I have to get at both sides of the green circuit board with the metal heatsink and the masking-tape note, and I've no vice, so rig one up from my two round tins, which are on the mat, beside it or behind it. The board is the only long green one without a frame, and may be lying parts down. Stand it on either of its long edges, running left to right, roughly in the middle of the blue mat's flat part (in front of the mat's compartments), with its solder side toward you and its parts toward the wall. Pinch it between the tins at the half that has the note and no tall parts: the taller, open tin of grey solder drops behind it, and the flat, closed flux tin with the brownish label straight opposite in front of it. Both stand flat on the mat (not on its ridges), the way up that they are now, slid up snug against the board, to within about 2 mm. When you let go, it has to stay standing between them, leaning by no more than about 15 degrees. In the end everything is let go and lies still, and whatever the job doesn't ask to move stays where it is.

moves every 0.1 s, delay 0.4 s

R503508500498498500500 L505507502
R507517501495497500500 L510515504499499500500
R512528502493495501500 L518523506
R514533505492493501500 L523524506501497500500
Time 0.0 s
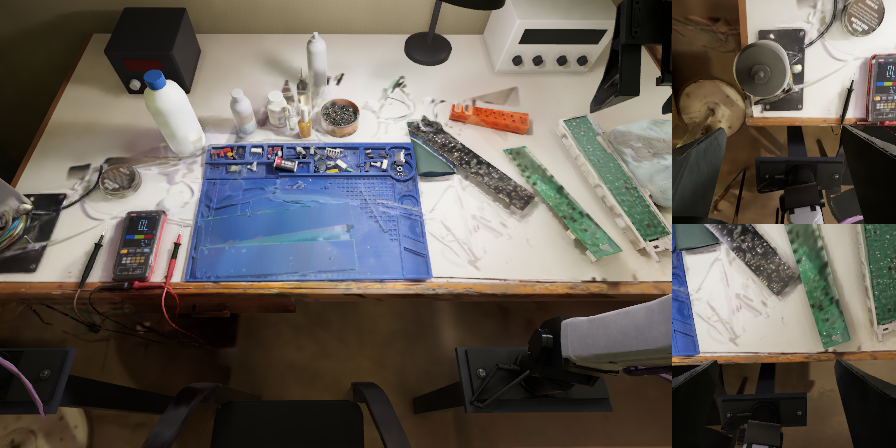C562 R593583338502586552600499498087 L355586336500588548600499502087

R509527504493492502500 L518515502502496500500
R508528505493491502500 L517515502502494500500
R510530505493490502500 L518519505502494500500
R512535505492490503500 L522524505501495500500
R513538505491490503500 L523526506501494500500
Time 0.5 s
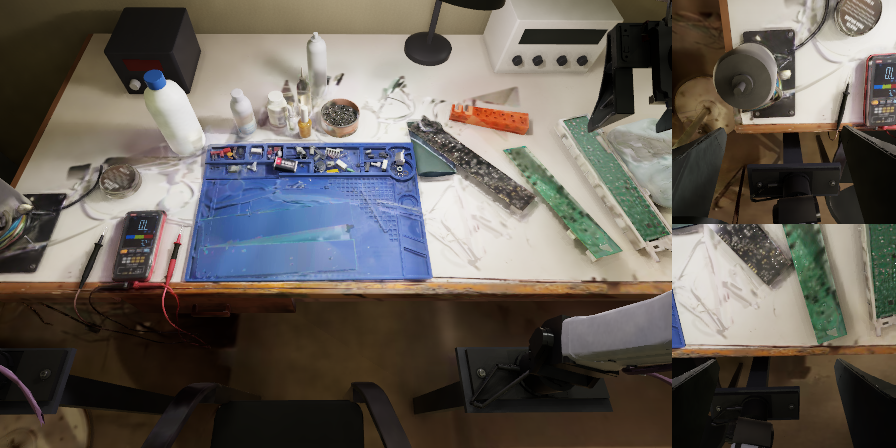C562 R598594337500591541600499501087 L361597339501590544600499500087

R514538505491489503500 L523526507501494500500
R513538505491489503500 L522526507501493500500
R514539505491489503500 L522528508501493500500
R514539505491489503500 L522530509500493500500
R514539505491489503500 L523532509499494500500
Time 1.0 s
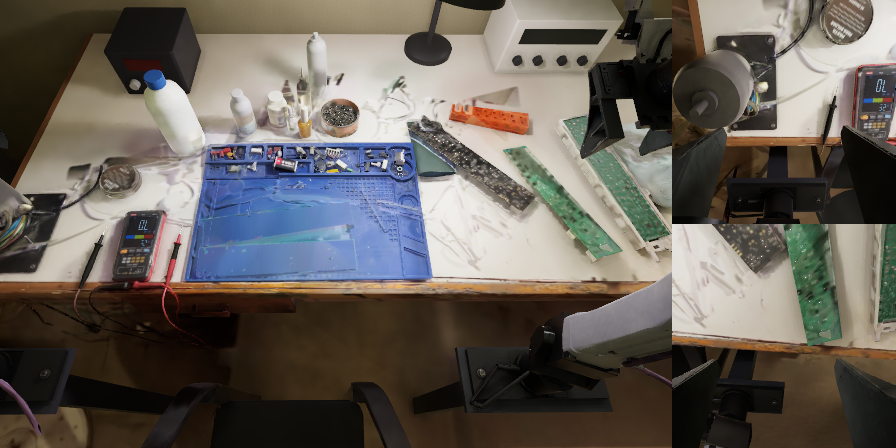C562 R604609338495596528599502510087 L371609342499590543600500502087

R514538504492490503500 L523534509498494501500
R513538504492491502500 L523534509498494501500
R513537503492492502500 L522534510499494501500
R511535502494493501500 L521535509499494500500
R509531501496495501500 L520533508499494500500
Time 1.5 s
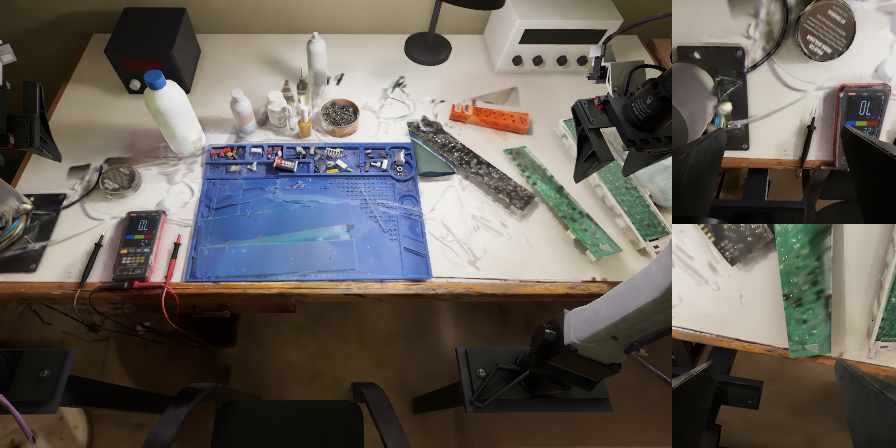C562 R609623340491599513598507520087 L380621346498590543600500506087

R507526499497496500500 L517529507499494500500
R505517500498497500500 L511519505500495501500
R503514499 L506516503500496501500
R503512500 L504515504501497500500
R502512500 L504517503
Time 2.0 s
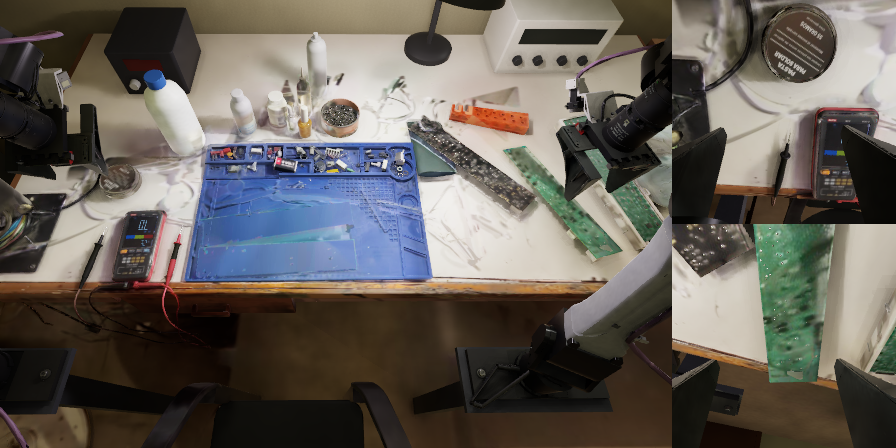C562 R613638341488599503596511527087 L390637350496592540600500510087

R502511500 L504516501
R501509500 L504512501
R501507500 L503509501
R501505500 L502509502
R501504500 L501510501
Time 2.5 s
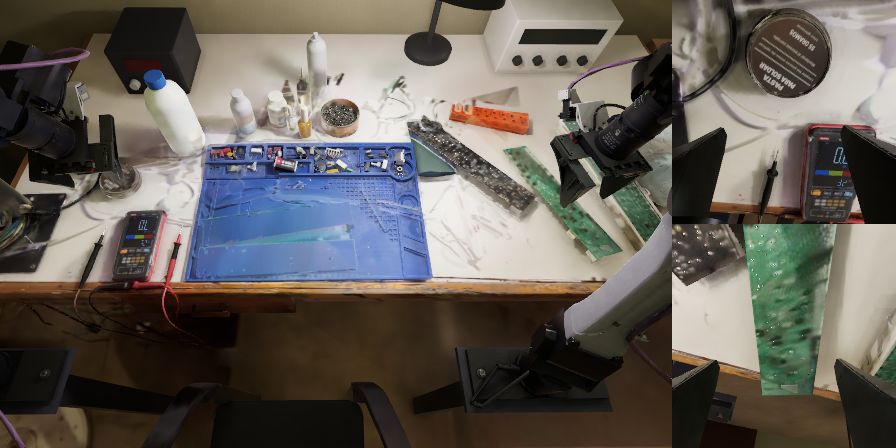C562 R613642341488599502595511529087 L392643350495592539599500512087

R501504500 L501511501
R502504500 L501509501
R502503500 L501506501
R502503501 L501503501
R502503501 L501502502
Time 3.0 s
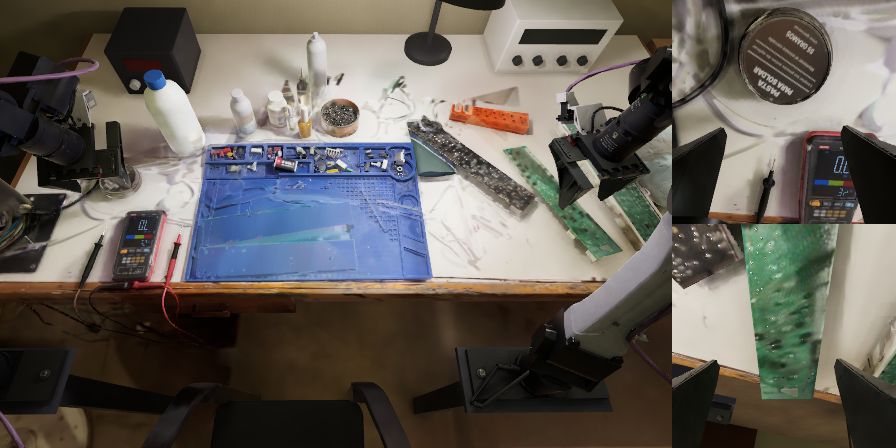C562 R613643341488599502595511529087 L392647351495592539599500512087

R502503501 L501501502
R502503500 L501501502
R502503501 L501501502
R501503501 L501501502
R501503501 L501501502
R501502501 L501502501
R501502500
R501502500
R501502500
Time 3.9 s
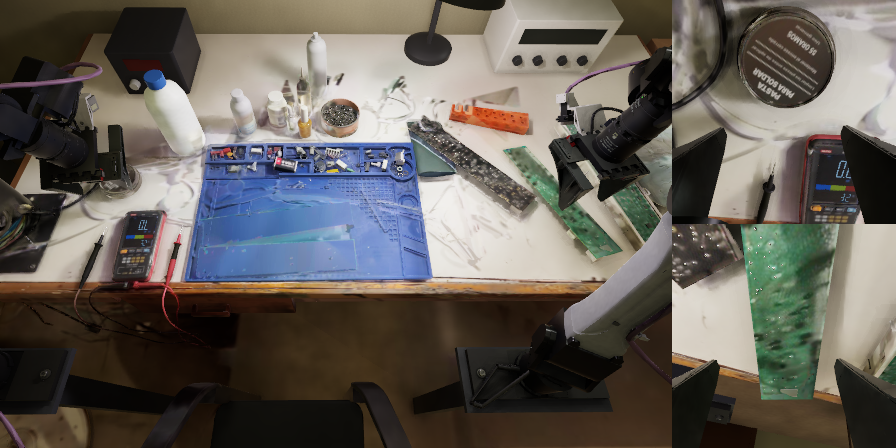C562 R614643340488599501595511529087 L392648351495592539599500513087

R501502500
R501502500
R501502500
hold
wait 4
R500509500501500501500 L500505505
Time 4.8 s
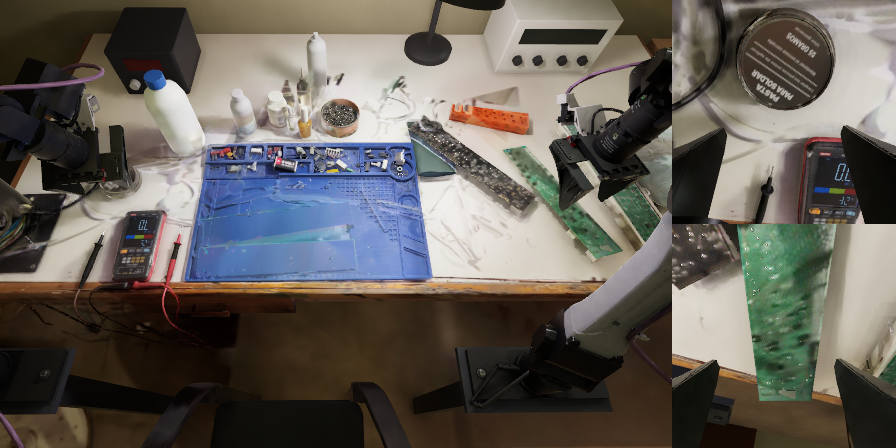C562 R614644341488599501595511529087 L392649351495592540599500513087

R501518501 L500511509
R500524499501501502500 L499514512
R499525498 L497513514
R497524497 L497509516
R496522497 L496504520
R496515497499500503500 L496499525
R496508497499500503500 L498495531504500499500
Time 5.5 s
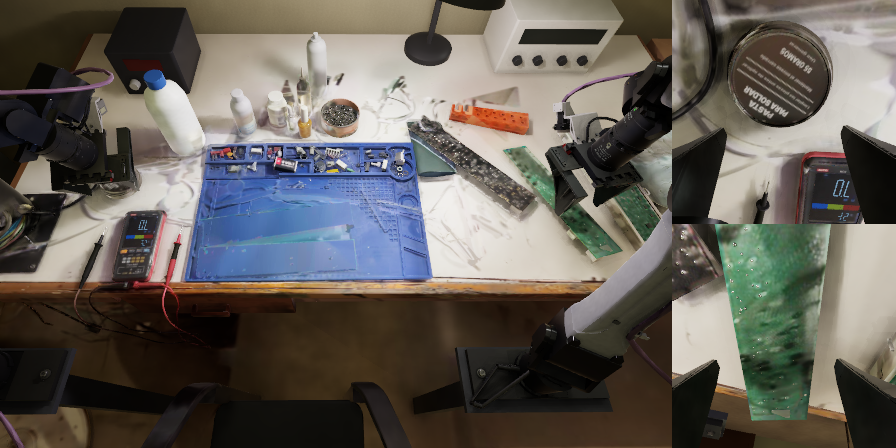C562 R615652341489599503595510528087 L393654353494592539599501513087

R497500502 L499491527504501498500
R498494505502499501500 L499491521504501498500
R498494506502499501460 L499491513503501498500
R499494506502500501460 L500491509
R499494506503500500474 L500491509502501499472
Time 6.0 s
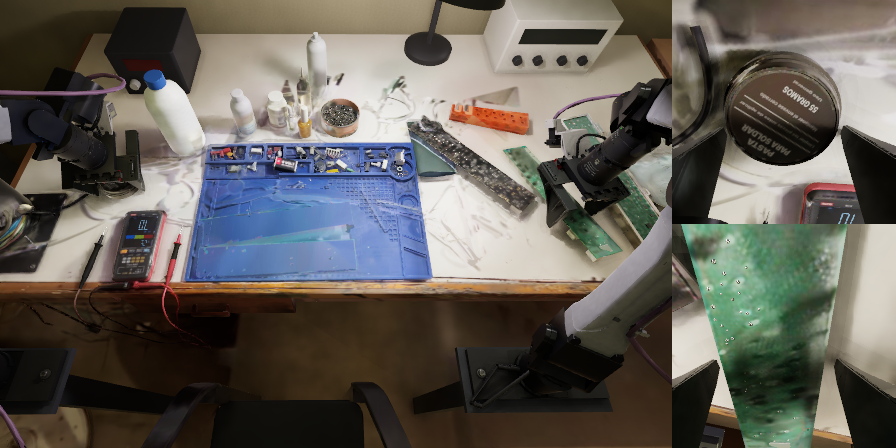C562 R615658339487599502595512528087 L392658357493593537599502514087

R499494507503500500485 L500491509502501499472
R499494506502500501485 L500491509502501499484
R499494505502500501485 L500490509502501499486
R499494506 L500491509502501499486
R499494506 L500491508502501499486
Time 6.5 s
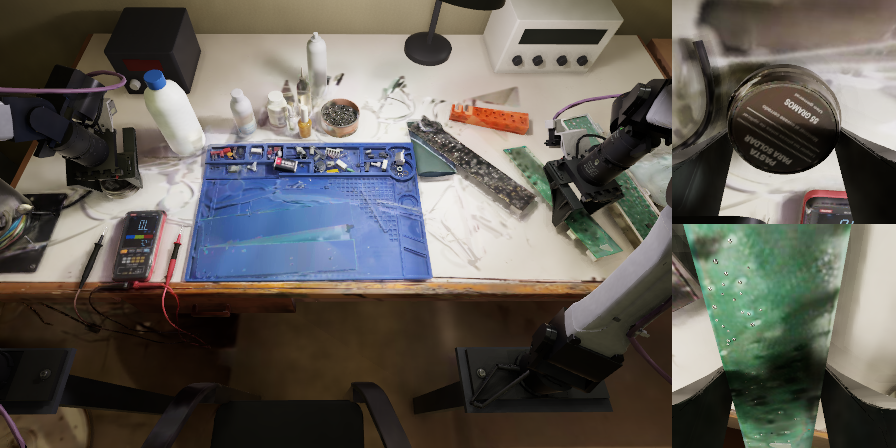C562 R615658339487599501595512528059 L392658359493592538599502514074

R499494506 L500482508
R499494506 L499472508
R499494506 L500458510503500498490
R499494506 L501448512505500497490
R500494507 L502452513507500497490
R500494507 L505451512508502496490
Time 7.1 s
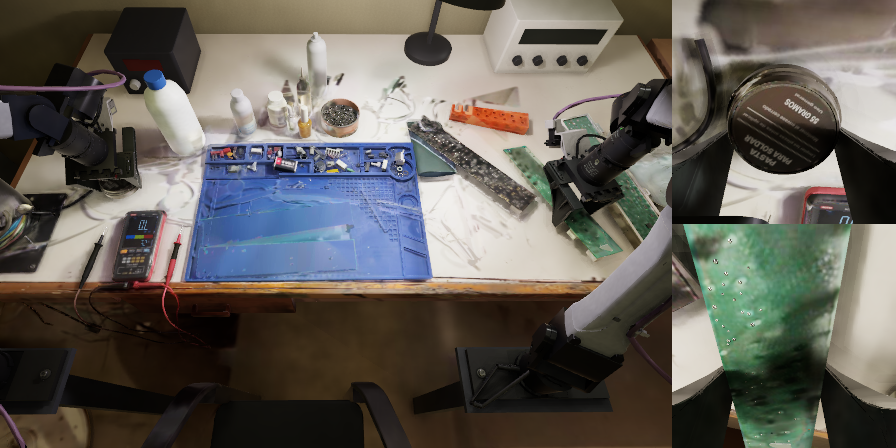C562 R615658339487599501595512528059 L392657358492593535599503513074

R500495505 L507451508507503497490
R500496504 L515456503507506497490
R500496504 L523460501507509496490
R500496504 L534468494506514496490
R501496504 L541474490506517496490
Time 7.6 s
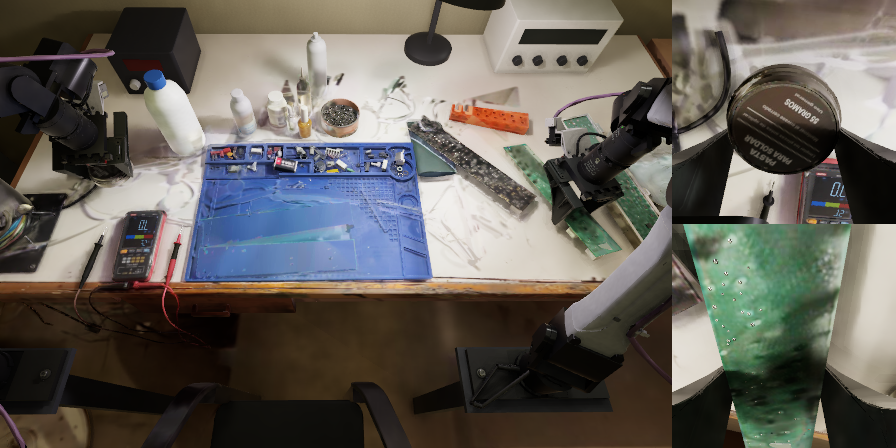C562 R615657340486599503595512528059 L392647358491594534599504513074

R500496504 L534477492506514496490
R500496503 L534479491505514496490
R500497503 L536480489505515496490
R500497503 L541481487505517496490
R500497503 L544482486505518495490
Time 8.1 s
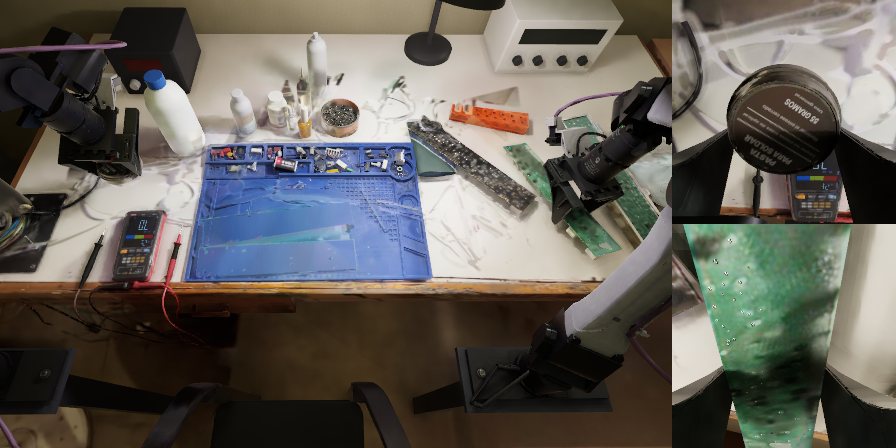C562 R615657340486599503595512528059 L403642355497594535600504498074

R500497503 L544482487504518495490
R500497503 L543483487504518495490
R500497502 L545483488504519495490
R500498501 L546485488503519496490
L546488489503518496490
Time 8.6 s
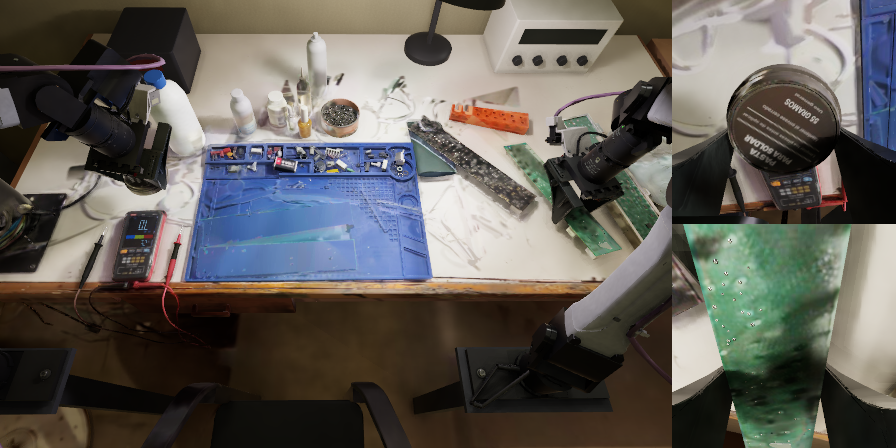C562 R615657340486599503595512528059 L416642349504593536598504480074

L546492487502518496490
L546493486501519497490
L546492487501519496490
L547491486501519496490
L546491484501519497490
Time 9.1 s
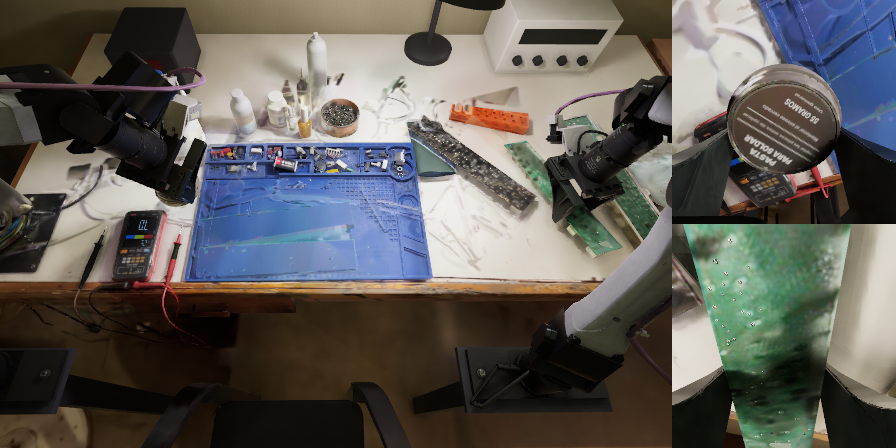C562 R615657341487599504595512528059 L433640341514593535590503456074

L546491484501519497490
L545492483500519497490
L544493483500519497490
L540493484500517497490
L538495484499517498490
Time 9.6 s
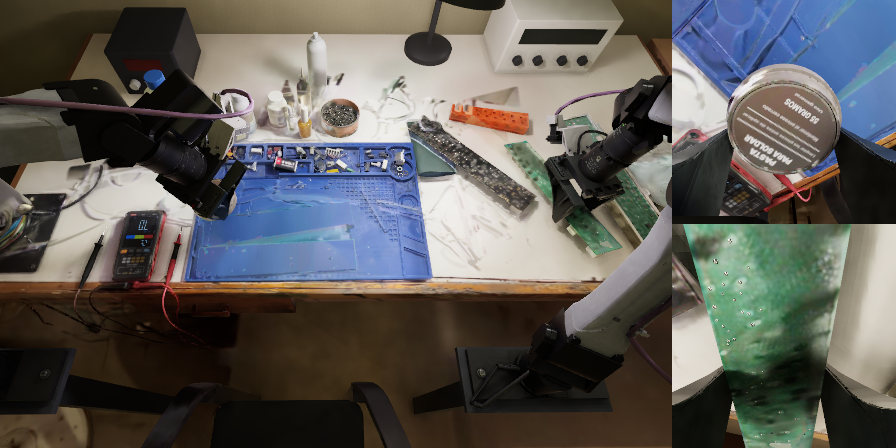C562 R615657341487599504595512528059 L451641335523592531577503436074

L538497485499517498490
L533504488500514497490
L526510489500512497490
L518515494500508497490
L511517496499506498490
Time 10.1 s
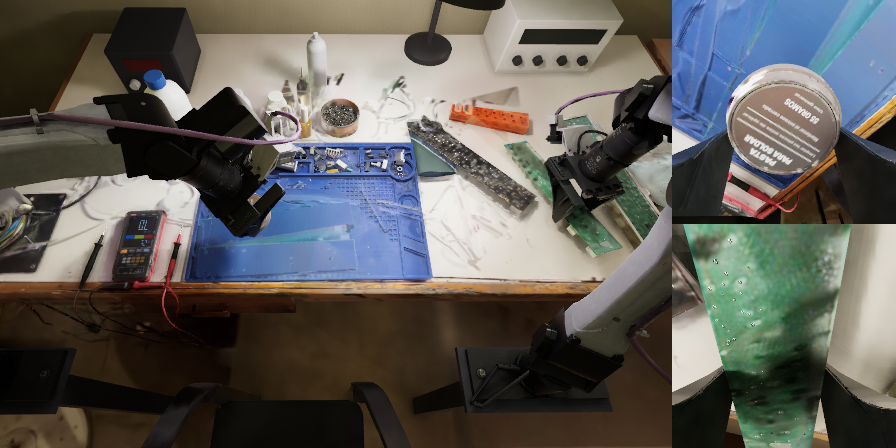C562 R615657341487599504595512528059 L466642328529592525562502421074

L504515496499504499490
L500517494498503501490
L500516494498503501490
L500515495498503500490
L500514495498503500490
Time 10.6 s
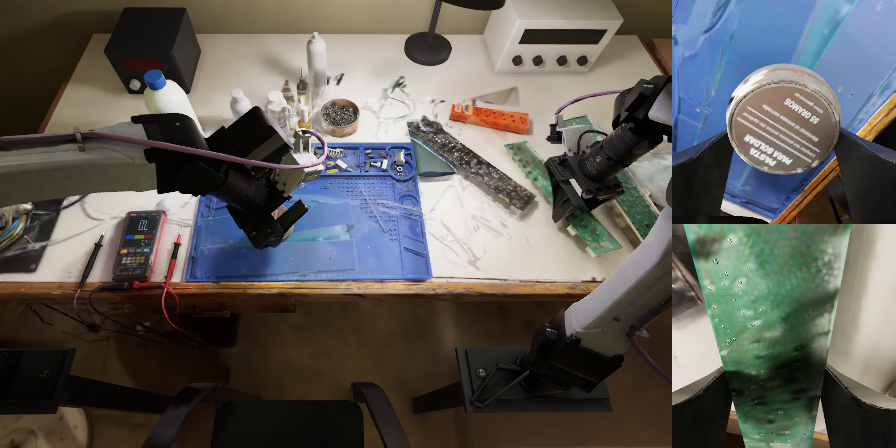C562 R615657341487599504595512528059 L472647327533591524555502416074

L500511495498502500490
L500510495498502500490
L500511495498502500490
L500512495498502500490
L500511495498502500490
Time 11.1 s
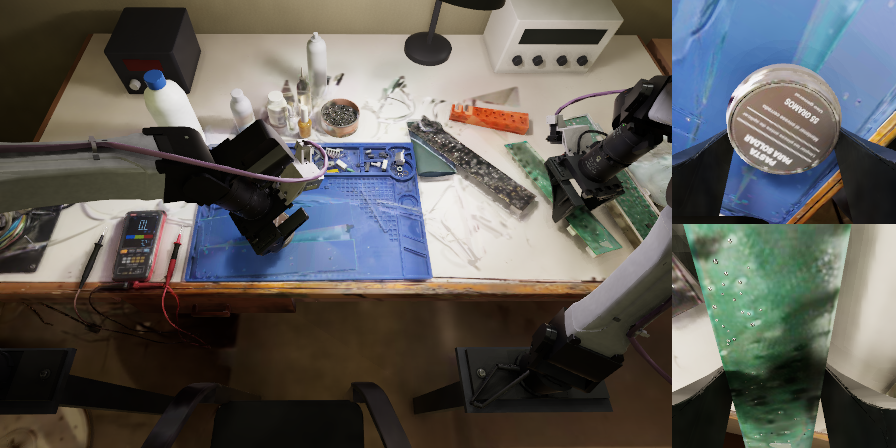C562 R615657341487599504595512528059 L472652327533591524555502416074

L500508495498502501490
L500505495498502500490
L501503495
L501502495
L501502495
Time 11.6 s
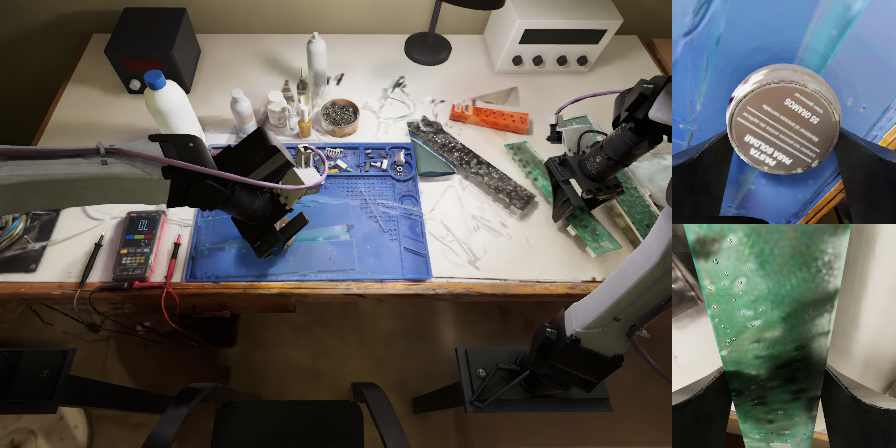C562 R615657341487599504595512528059 L472655327533591524555502416074

L501502495
L501502495
L501501496
L501500497
hold
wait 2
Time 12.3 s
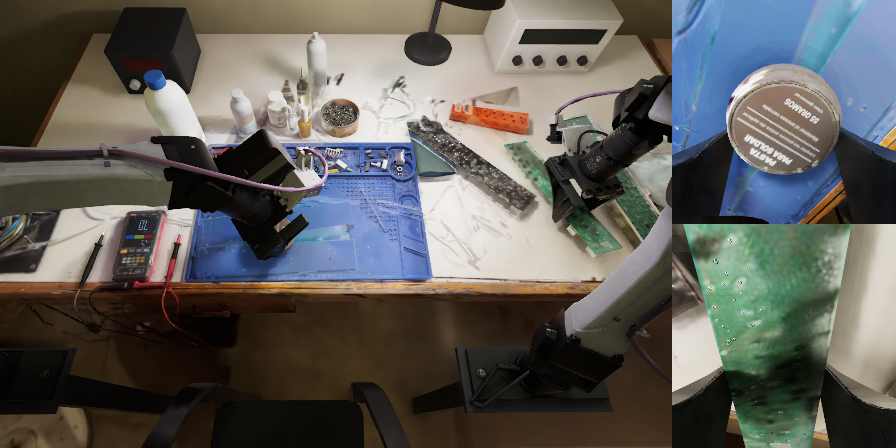C562 R615657341487599504595512528059 L472656326533592523554502416074

R500489500 L500500500500501500514
R500479500 L500500500500501500514
R500467502 L500498500500500500511
R501461504503499498490 L500497500
R501469504503499498490 L500496500
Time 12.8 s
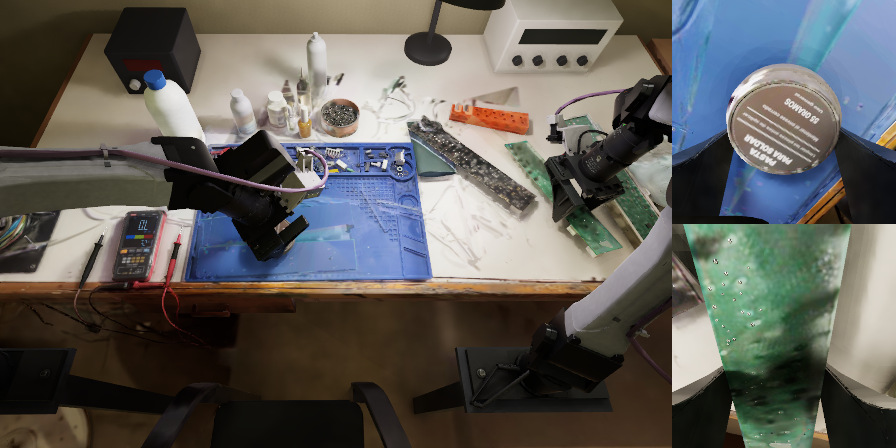C562 R615656341486599503595512528059 L472656326533592522553501415075

R495474504504498498490 L501487501501500497500
R489477501504497497490 L503478501502500495500
R479481501506494496490 L503470502503500494500
R473485503509492494490 L504462503504500492500
R464494498510490493490 L503456503505500491500
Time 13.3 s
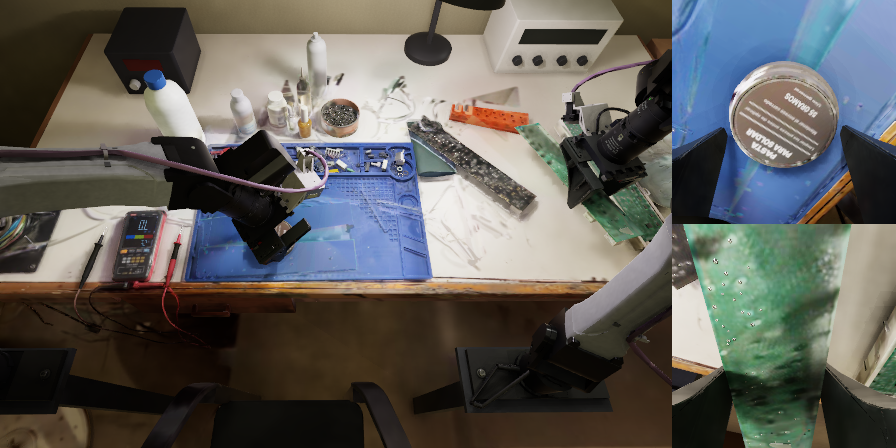C562 R615642341488599506595510529059 L472656326533592522553501415086

R459503495510490492490 L502455504505500490500
R471508492504493494490 L501465503504500492500
R472508492505494493490 L498471504503500493500
R470510495508493491490 L495474504503501493500
R473510493505494492490 L495476504503501494500
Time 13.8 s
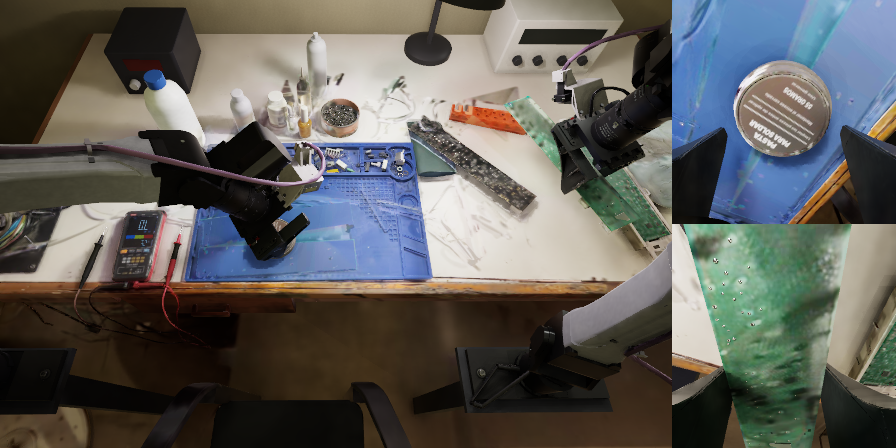C562 R603632343493597523591496542059 L473649326538589524552500415086

R472507493507494492490 L493472505503501492500
R471508495509494490490 L490470507503501491500
R475510493506496492490 L489473508503501492500
R475509494507496491490 L487473510503501492500
R473509496509495489490 L485475509503502491500
